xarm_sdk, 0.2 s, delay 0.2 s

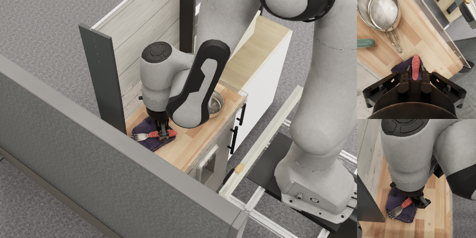R 390 111 35, 0 0 -100, -72 69 0, 29. Camera -63 650 1109, 34 -46 -82, -81 -59 0
arm.set_servo_cartesian([389.8, 111.1, 35.2, 179.9, -0.1, -133.7])
arm.set_gripper_position(289)

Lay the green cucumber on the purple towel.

arm.set_servo_cartesian([389.7, 109.0, 66.9, 179.9, 0.0, -134.8])
arm.set_gripper_position(290)
